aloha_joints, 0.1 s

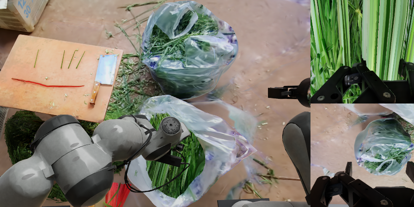R joints -3 -63 -7 -160 -2 126 -7, 351 -433 791, 48 2 -88, -2 100 1, 88. L joints -58 50 0 -111 -2 161 -38, 314 -108 272, -1 0 -100, 29 96 0, 50. Camera 38 -48 1460, 39 -1 -92, -3 -100 -1
[-1.014, 0.874, 0.006, -1.940, -0.035, 2.807, -0.666, 0.57, -0.056, -1.096, -0.114, -2.798, -0.031, 2.193, -0.120, 1.00]

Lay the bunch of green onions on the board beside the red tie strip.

[-1.022, 0.683, 0.017, -2.115, -0.052, 2.793, -0.701, 0.30, -0.056, -1.096, -0.114, -2.798, -0.031, 2.193, -0.120, 1.00]
